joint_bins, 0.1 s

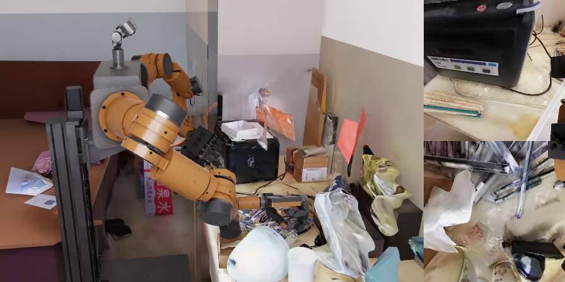R joints 144 -86 -34 41 -16 -76 -55, 576 -228 52, 11 -16 -98, -84 52 -18, 31, tips -98 -79 144, -92 -109 149, -67 -124 144, -37 -90 43, -19 -109 34. L joints -100 -42 -22 105 -70 34 -98, 328 229 145, 52 19 -83, 75 -57 34, 4, tips -101 84 139, -90 103 135, -48 93 126, -37 90 42, -18 109 36. Camera 32 -1706 984, 13 93 -34, 99 -14 0

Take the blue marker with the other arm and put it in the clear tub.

128 128 128 128 128 128 128 51 128 128 128 128 128 128 128 128 128 128 128 128 128 128 128 130 126 125 130 115 122 140 5 128 128 128 129 127 127 128 128 128 128 128 128 128 128 128
